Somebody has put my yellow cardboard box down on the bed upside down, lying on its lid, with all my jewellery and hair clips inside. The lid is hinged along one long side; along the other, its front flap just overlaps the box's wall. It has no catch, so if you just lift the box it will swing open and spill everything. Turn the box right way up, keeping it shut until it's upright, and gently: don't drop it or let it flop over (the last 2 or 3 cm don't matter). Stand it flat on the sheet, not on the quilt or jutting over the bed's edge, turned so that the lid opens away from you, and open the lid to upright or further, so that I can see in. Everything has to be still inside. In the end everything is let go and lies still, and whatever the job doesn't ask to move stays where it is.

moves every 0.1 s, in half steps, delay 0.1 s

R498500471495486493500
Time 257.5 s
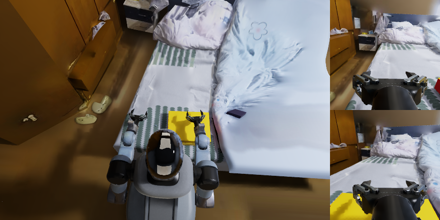C561 R565807416494527596600501506103e569800253 L458814420520531593598496480103e434801261

R495502445490474485500
R503500434491472481492e616454451
R495500433490470483492e615446457
R495502433489468480490
R495502435488468482494
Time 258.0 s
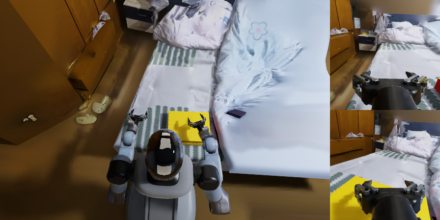C561 R564807402476537590595490530097e587792246 L458814420520531593598496480103e434801261

R499502435489470480492
R498502437489470480494
R496502439488468482491
R498504439490470483494
R498504439490470483491
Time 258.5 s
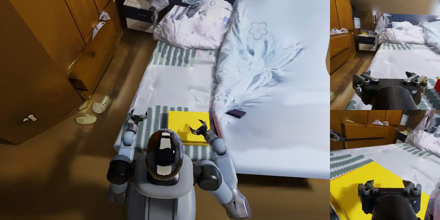C561 R563807386459551575579480557085e607777241 L458814420520531593598496480103e434801261

R496506441488468482493e566426501
R497504445489470480490e565428509
R498506443489470480492
R495506445490468483488
R499508447490468483491
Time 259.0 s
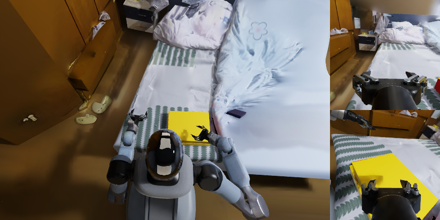C561 R561808370449567554553475581070e623759243 L458814420520531593598496480103e434801261

R499512449488470482487
R497512451488470482490
R497514451490468483484
R496516453490468483488
R496528457488470482474
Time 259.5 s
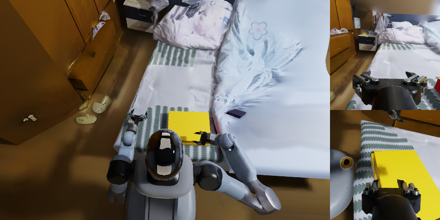C561 R560811359448578534527477594052e631747250 L458814420520531593598496480103e434801261

R495534463490472483480
R497526475493482489487
R493524491497492495481
R492526501498496498483
R492524501498498500489
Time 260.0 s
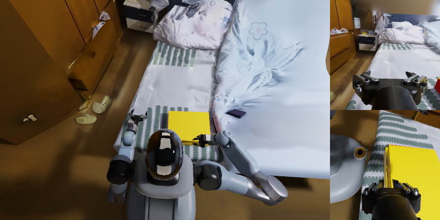C561 R558818353452585521509481598022e637738260 L458814420520531593598496480103e434801261

R494518501
R496516501500498500500
R496514501
R497514504
R495514503498500498500
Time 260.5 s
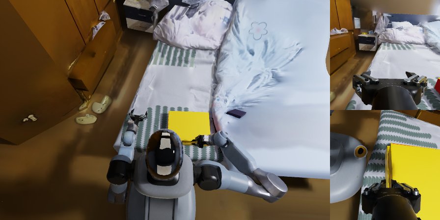C561 R557822354451585520507482598015e638738264 L458814420520531593598496480103e434801261

R495512503
R498506502
hold
hold
hold
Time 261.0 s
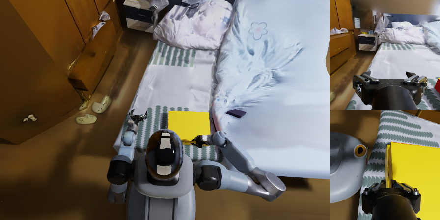C561 R556824354452586519507482598015e637741265 L458814420520531593598496480103e434801261

hold
R492512503
R481524505496500499500
R479528505
R483526510
R491516505
R492514503
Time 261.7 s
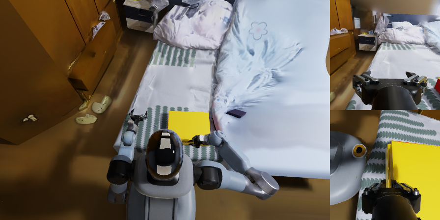C561 R552830355452586517507484598015e635749267 L458814420520531593598496480103e434801261

R492516503
R492512499
R496510501
R495512503
R495512503
